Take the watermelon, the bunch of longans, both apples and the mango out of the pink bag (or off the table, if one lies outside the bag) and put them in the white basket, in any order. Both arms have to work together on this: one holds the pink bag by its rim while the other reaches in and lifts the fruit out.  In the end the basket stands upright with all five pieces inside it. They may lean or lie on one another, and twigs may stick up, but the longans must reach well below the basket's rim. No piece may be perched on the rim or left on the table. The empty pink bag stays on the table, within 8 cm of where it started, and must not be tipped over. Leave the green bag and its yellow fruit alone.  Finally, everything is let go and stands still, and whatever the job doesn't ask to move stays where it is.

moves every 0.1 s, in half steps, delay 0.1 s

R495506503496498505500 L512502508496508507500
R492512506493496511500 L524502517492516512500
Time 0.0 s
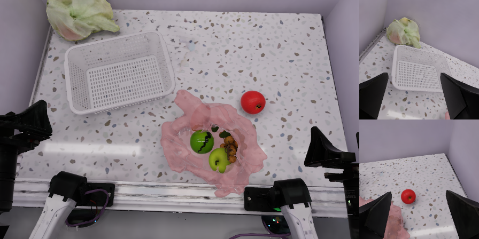C570 R575609285508499600599509492087 L416611300484504599591461516087

R487520509489494516465 L538504527488524522463
R484524512485492519465 L551506535486532527463
R477528515482488522474 L560504537487540532472
R475532516479488523500 L565496534489542534500
R474532514479490525500 L568490531493546533500
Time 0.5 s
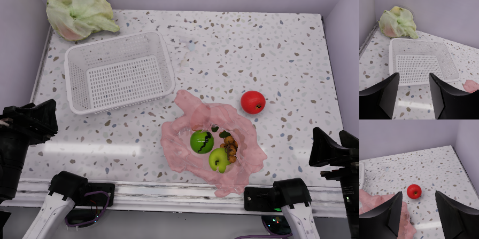C570 R572613287502508600598518497052 L423616306499515599597476504050

R476532510478492527500 L571484530495548532500
R473534509478492529500 L571480528500550531500
R471534507478490529500 L570476525504550530500
R474534505476494527500 L575474522507552529500
R474534505474494526500 L579472522507554527500
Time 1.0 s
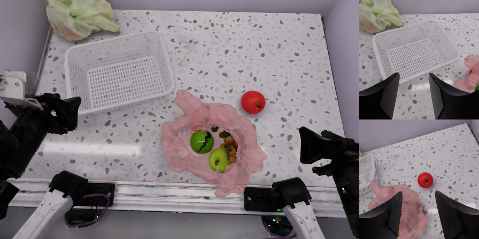C570 R568619288494520598595532499052 L435621312522529593598495479050

R474534503474496526500 L582472520510554525500
R472534503474496526500 L580472520510554524500
R475532499474498526500 L580474518513554522500
R474532497472498526500 L581474516513556520500
R472534496471496523500 L582474512516558519500
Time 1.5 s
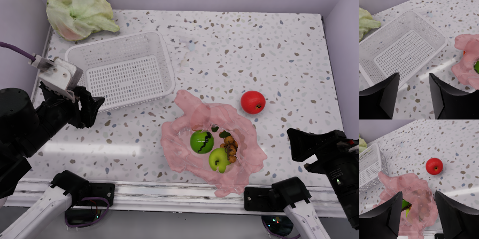C570 R563624289487534593589545496052 L449625315543540581586509449050

R476534496471502523500 L584474511516558517500
R479532494471504521500 L585474507517560515500
R479530492471504521500 L588474505518560511500
R478530490471502521500 L586476503518562509500
R476532489469504521500 L587476499519562507500
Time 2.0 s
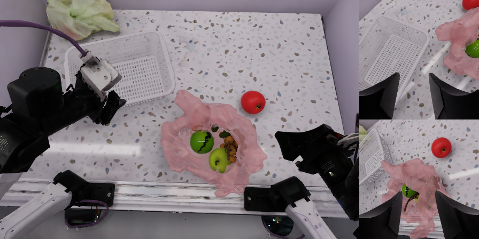C570 R558630288482548586583554487052 L463630317561549562563518424050

R476532487470504519500 L590478496519562505500
R475532485468504518500 L591478492520564503500
R476532481469504516500 L590476489521564499500
R476532481467506516500 L590478489521564499500
R482532481467510514500 L591482485520564495500
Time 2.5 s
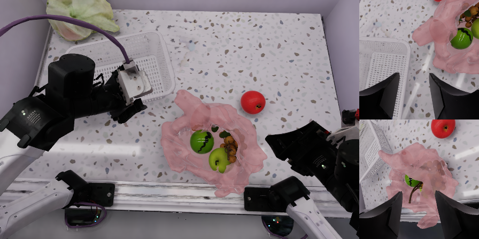C570 R554635286477560576577559477052 L475635316573554541535522409050

R490532483468516510500 L592482482520566495500
R498530485469522508500 L591484477519566491500
R498530483469522506500 L590484473518566488500
R502530484470524504500 L589486468518566486500
R503530482470522502500 L589488464517566484500
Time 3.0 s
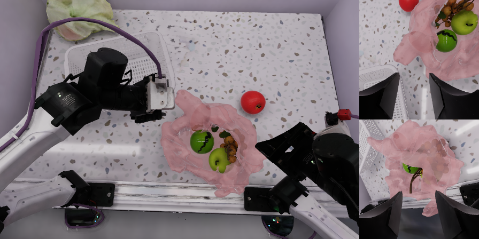C570 R550641282474573563572558462052 L490641313581557515500525403050

R503528480469524500500 L589488462515566481500
R503530480469524498500 L588490460514566479500
R504530478470522496500 L587490455513566476500
R508526479472524495500 L584492450511566474500
R512526478474526491500 L581494445510566472500
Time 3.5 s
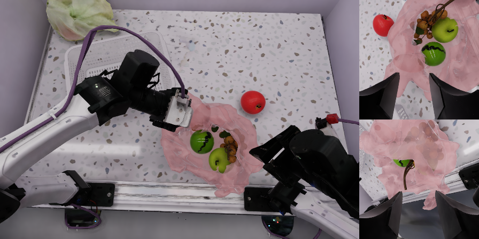C570 R547646279478585549566549443052 L505649306582554484464528411050

R515526475474526489500 L580494443508564469500
R516524478476526487500 L574492443505560466500
R522520481481526486500 L565486445503554466500
R523516485485524486500 L555480451503548468500
R523510492491518487500 L541470465504536472500
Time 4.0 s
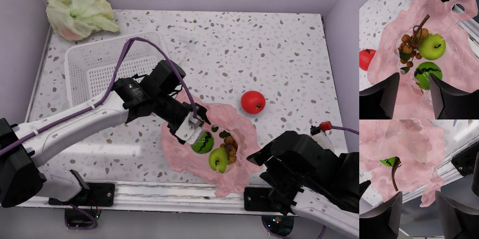C570 R546650274486592536560537429052 L516656297578547459442533426050

R522508494493516488500 L533468470501530473500
R522506494497514489500 L529470471500526477500
R522504494497512489500 L527474470498524479500
R522504494497510487500 L527476470497524481500
R524504496497510487500 L524476473497522481500
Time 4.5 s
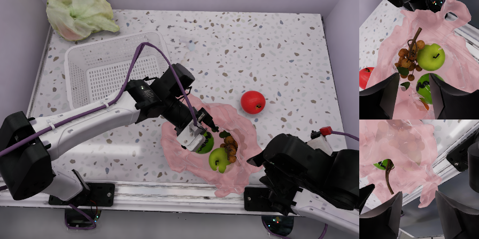C570 R547652273491594532556532424052 L520657293576542450436537433050

R522504496499508487500 L523474477497520481500
R522502496499506487500 L523474477496520482500
R521502498499506489500 L523474477496520482500
R521502499501506490500 L518472480496516484500
R521500499501504490500 L511472482495512486500
